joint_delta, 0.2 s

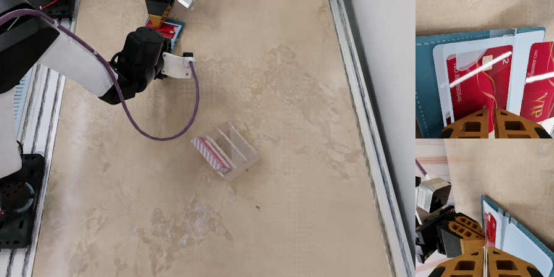R joints 42 114 46 39 -27 76, 299 68 56, 28 86 -43, -14 -41 -90, 0. L joints -4 112 61 -50 44 15, 270 170 26, -19 -67 -71, -20 -68 70, 0. Camera 382 -537 753, 2 44 -90, 100 -3 1

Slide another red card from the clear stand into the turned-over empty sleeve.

R499523487522503501500 L494505503506474499500
